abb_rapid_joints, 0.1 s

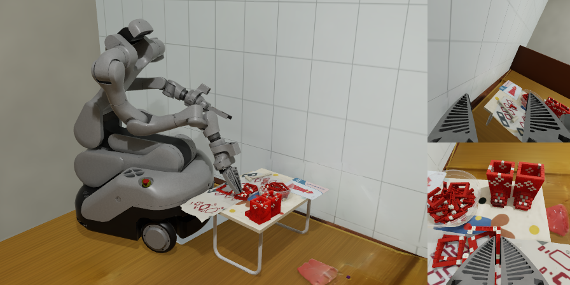R joints -52 25 -9 -108 23 -69 -58, 518 -90 46, 49 -16 -86, -31 -95 0, 8. L joints 121 -18 -11 -164 -18 28 -12, 352 269 263, 93 0 -37, 13 -94 31, 119. Camera 976 -1670 868, -32 88 -34, 94 34 0
T_ROB_R: MoveAbsJ [-51.8,25.2,-9.4,-107.7,23.2,-68.5,-57.8], vmax, fine, tool0;
T_ROB_R: g_MoveTo 8.1;
T_ROB_L: MoveAbsJ [121.1,-17.5,-11.2,-164.2,-18.0,28.3,-12.2], vmax, fine, tool0;
T_ROB_L: g_MoveTo 118.8;

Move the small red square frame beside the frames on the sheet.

T_ROB_R: MoveAbsJ [-52.1,24.6,-9.5,-107.1,23.3,-67.6,-57.1], vmax, fine, tool0;
T_ROB_R: g_MoveTo 8.6;
T_ROB_L: g_MoveTo 118.6;
